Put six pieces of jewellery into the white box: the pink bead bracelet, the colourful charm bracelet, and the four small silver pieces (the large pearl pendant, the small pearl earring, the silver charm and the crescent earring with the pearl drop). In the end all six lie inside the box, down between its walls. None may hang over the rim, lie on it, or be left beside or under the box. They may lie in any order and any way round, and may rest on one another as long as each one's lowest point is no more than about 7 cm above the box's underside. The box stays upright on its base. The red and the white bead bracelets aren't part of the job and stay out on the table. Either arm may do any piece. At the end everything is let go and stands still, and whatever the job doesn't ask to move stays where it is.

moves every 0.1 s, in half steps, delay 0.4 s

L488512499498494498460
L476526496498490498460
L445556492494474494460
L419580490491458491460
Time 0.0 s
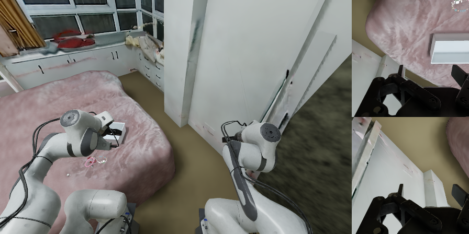C546 R587671364504588548400503504088e563627216 L410674376505589545400501508088e411626227

L395604487487436487468
L381620486483422485478
L377624487481412485488
L377622489479406483500
L381618490477402484500
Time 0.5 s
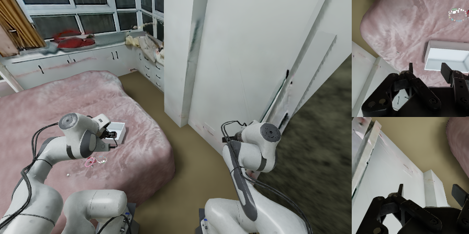C546 R587671364504588548400503504088e563627216 L403681374503591542400505495050e415625228

L385616492475402484500
L385616494473402484500
L384616498473402482500
L378618501473402482500
L374622505474404480500
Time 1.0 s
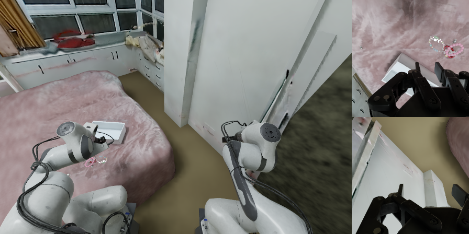C546 R587671364504588548400503504088e563627216 L381704369495595530420514442033e426614243

L374624507477412482500
L376626509479420483500
L391612512483438487500
L403598513487452491500
L425572515494470494500
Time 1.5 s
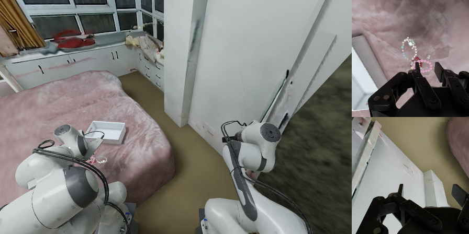C546 R587671364504588548400503504088e563627216 L360725364494599511470508405033e421602272

L443550516498482498500
L465526517500490500500
L479508518502494500500
L487498517
L491492515
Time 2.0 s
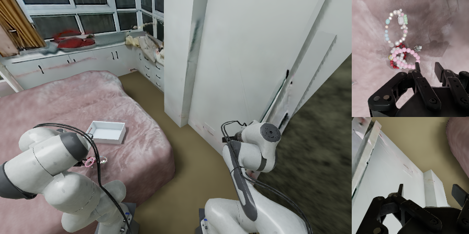C546 R587671364504588548400503504088e563627216 L343744362500600499502499400033e404601298

L493492513
L495494510
L497494508
L498496506
hold
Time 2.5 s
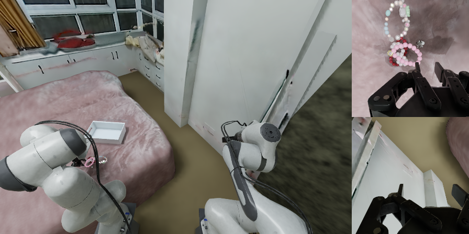C546 R587671364504588548400503504088e563627216 L340747363500600499505499400033e401603303

hold
hold
hold
L502520502
L502540504
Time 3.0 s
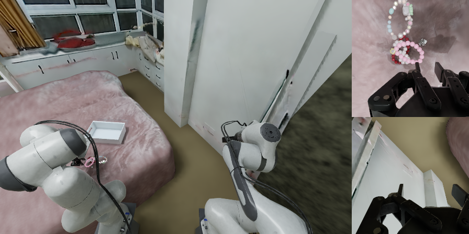C546 R587671364504588548400503504088e563627216 L340746364500600500506500400033e400603304

L502566504
L504588504500500500500
L504588502
L504580500
L502558500
L500538502
L498524504
L498518506
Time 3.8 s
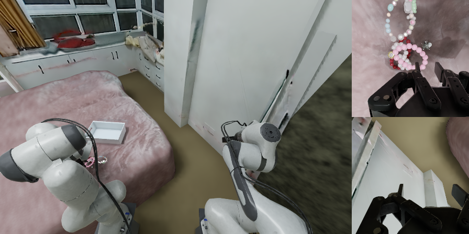C546 R587671364504588548400503504088e563627216 L340755365500600500508500400033e396605310

L498516504
L498516504
L498518502
L498518502
L498514502
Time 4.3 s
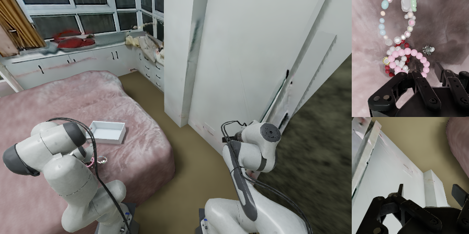C546 R587671364504588548400503504088e563627216 L340763365500600500508500400033e392609316

L498510502
L498510502
L498510502
L498510502
L498510502
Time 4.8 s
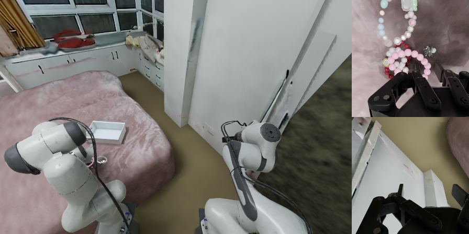C546 R587671364504588548400503504088e563627216 L340765365500600500508500400033e392610317

L498510502
L498510502
L498510502500502500467
L498510502500500500467
L500508500500500500469
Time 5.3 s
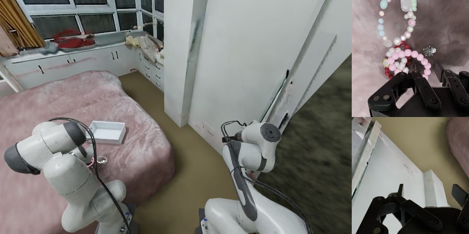C546 R587671364504588548400503504088e563627216 L340765365500600500507500400033e391610317

L502504500500502500480e500502502
L504502500500502500486
L504504500500502500487
L504504500500502500488
L504504500500502500488
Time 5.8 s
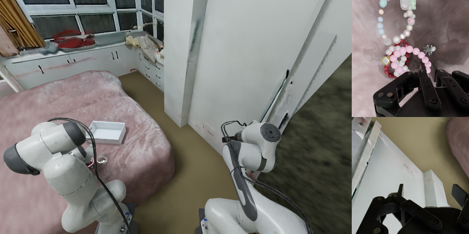C546 R587671364504588548400503504088e563627216 L340764365500600500508500400014e391609317

L504504500
L504504500
L504502500
L504502500
L504484500
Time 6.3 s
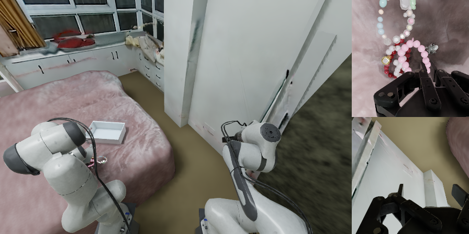C546 R587671364504588548400503504088e563627216 L340764365500600500507500400013e391609317

L504464500
L506416506500502500490
L509370509500504500490
L518330531498530500490
L525306548498552500490
L539318571498576502490
L546340587498590502490
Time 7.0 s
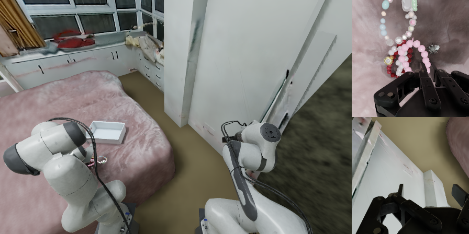C546 R587671364504588548400503504088e563627216 L340762366500600501506501400013e393608315

L549372593496600502490
L543396595494604502490
L537414598492606503490
L533424600492606505490
L532440612492604505490
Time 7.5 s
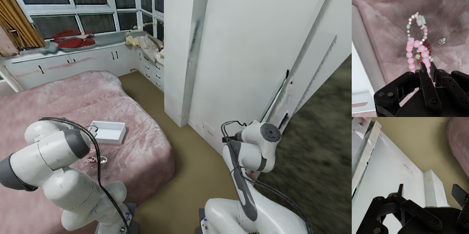C546 R587671364504588548400503504088e563627216 L346734382501600503467503406012e404602303

L533454620492604503490
L533470630492600503490
L534482640492598503490
L527490628492578503490
L520492615490562503490
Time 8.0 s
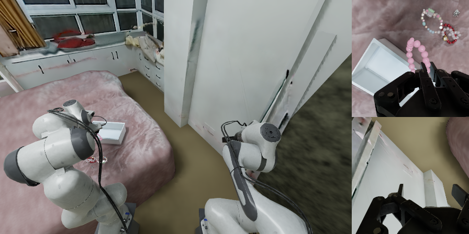C546 R587671364504588548400503504088e563627216 L357720404501600504414503448012e406603306

L506492582490538503490
L492488557490522505490
L480484526492510507490
L474480504492504507490
L473478490492502507490
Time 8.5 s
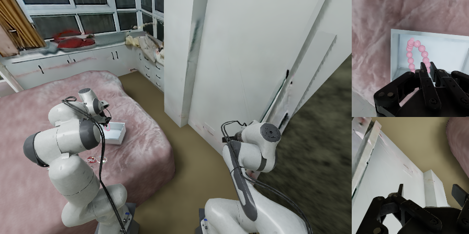C546 R587671364504588548400503504088e563627216 L368719429502600504400502499012e404608321

L473478484492500507490
L475478482492500507490
L474480480490500507490
L477482482492500505490
L483486487496498504490
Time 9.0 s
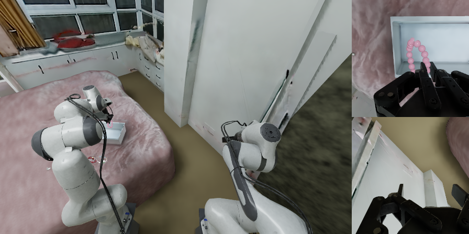C546 R587671364504588548400503504088e563627216 L370720437503600504400503506012e402612327

L489492491
L497496492
L504498494
L506498496
L506498496
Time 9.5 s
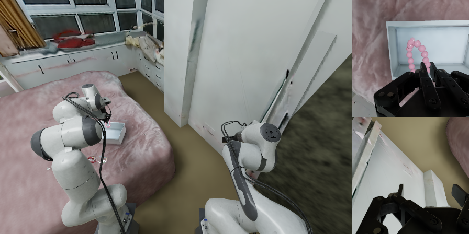C546 R587671364504588548400503504088e563627216 L366717435501600500400501508012e402612327

L506498496
L506500496
L506502496
L504502496
hold
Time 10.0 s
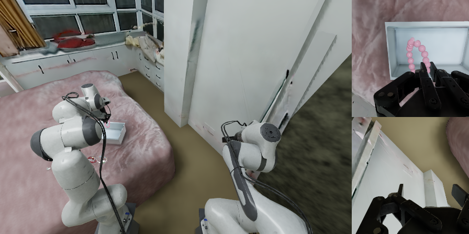C546 R587671364504588548400503504088e563627216 L366717435500600500400500506012e402612327

hold
hold
hold
L498500504
L498500504
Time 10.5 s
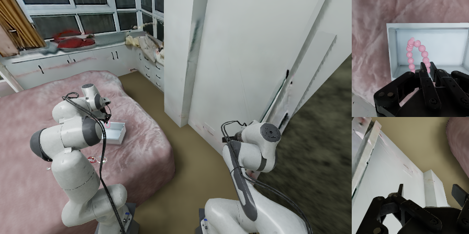C546 R587671364504588548400503504088e563627216 L367717434500600500400500506012e402611327

L498500504
L498500504
L501518516
L502536526
L504586532
L505634536
L502676530
L500698522
L499686516
L497666514
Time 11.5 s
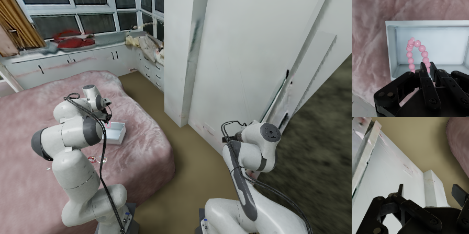C546 R587671364504588548400503504088e563627216 L367721436499600501400499507012e401613329

L497626512
L497594512
L495560514
L495538514
L493524517
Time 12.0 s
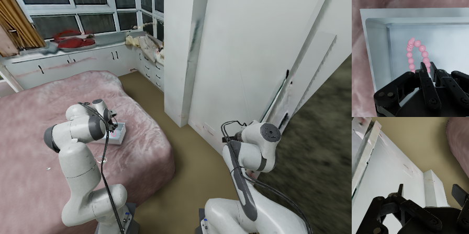C546 R587671364504588548400503504088e563627216 L368753437500600500400500507012e397623341

L493520517
L493522517
L495524514
L495526514500498500519
L495528514500498500519
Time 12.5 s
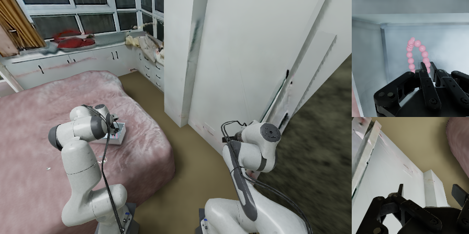C546 R587671364504588548400503504088e563627216 L368762437500600500400500507012e396628345

L495524514498498500519
L495522514498498500510
L495518514
L495516512
L495516512
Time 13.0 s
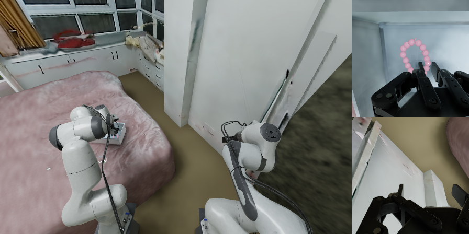C546 R587671364504588548400503504088e563627216 L368764437500600500400500507026e395628346

L495516512
L495516510
L496512506
L498506502
hold
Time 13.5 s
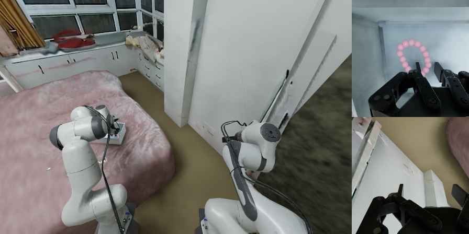C546 R587671364504588548400503504088e563627216 L368764438500600500400500506031e395629346

hold
L500502496
L500502496
L500502496
L500484496
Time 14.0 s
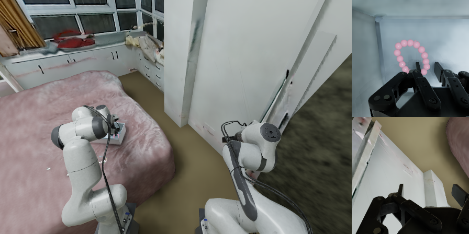C546 R587671364504588548400503504088e563627216 L367766440500600500400500506032e395631348

L500466496
L500422496
L500380496
L501344484502494500500
L502324470502486500500
L503342434502468498500
L503372400502452498500
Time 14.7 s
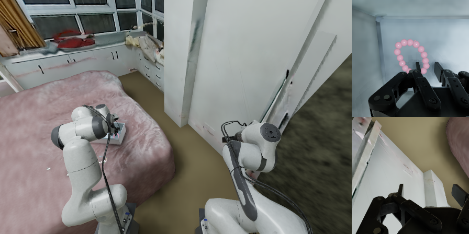C546 R587671364504588548400503504088e563627216 L367763440500600499400500506032e395630346

L506422357502432498500
L508458331502418496500
L513490319504408496500
L515508318508402495500
L518526324510406497500
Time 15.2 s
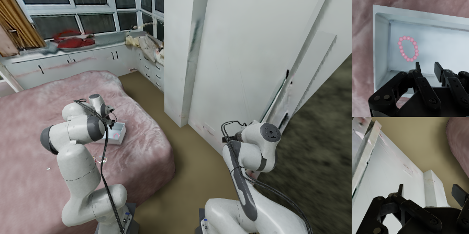C546 R587671364504588548400503504088e563627216 L364739436498600499401498489031e399618335

L518536328510410497500
L520536352510430499500
L519534374512446499500
L518522411512468499500
L515512435512482499500
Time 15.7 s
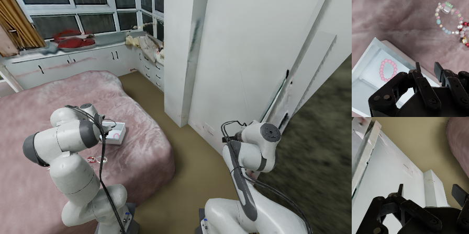C546 R587671364504588548400503504088e563627216 L362741406499600495422496437031e402608321

L513498461510490499500
L513488479510494499500
L511482489510496499500
L510482493510496499500
L510482495510496499500
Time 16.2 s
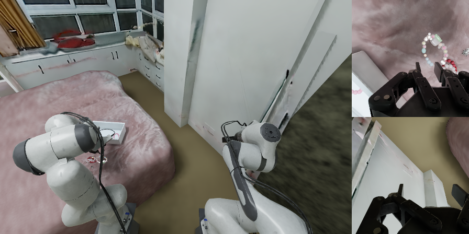C546 R587671364504588548400503504088e563627216 L363749388499600496441496419031e404605314

L510484493510498499500
L510486493508498497500
L508488493
L504492496
hold
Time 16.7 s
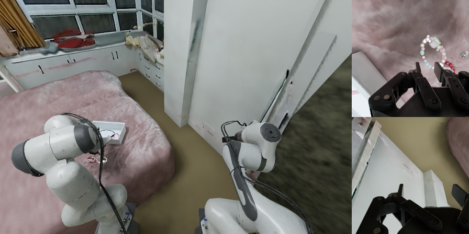C546 R587671364504588548400503504088e563627216 L363749386499600497443497418031e404605312

hold
L500504504
L498506504
L498506504
L498506504
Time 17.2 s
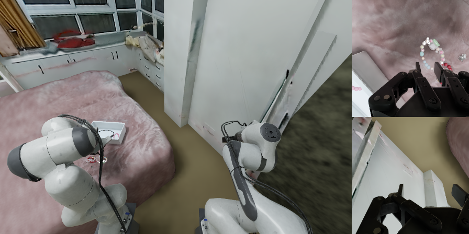C546 R587671364504588548400503504088e563627216 L364747385500600500445500417031e405603308

L496506504
L496506504
L496506504
L496504504
L496502506
L498500504
hold
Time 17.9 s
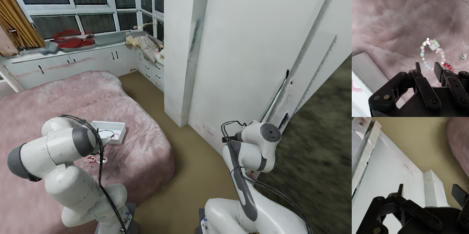C546 R587671364504588548400503504088e563627216 L364747385500600500444501417031e405603308

hold
hold
hold
L500516500
L500534500
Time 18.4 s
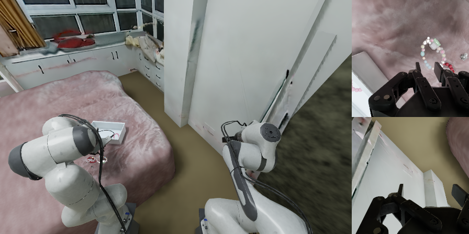C546 R587671364504588548400503504088e563627216 L364748385500600500444500417031e405604310

L498558502
L498580502
L498582502
L498576502498502502500
L498556502
L496538504
L496522506
L496514504
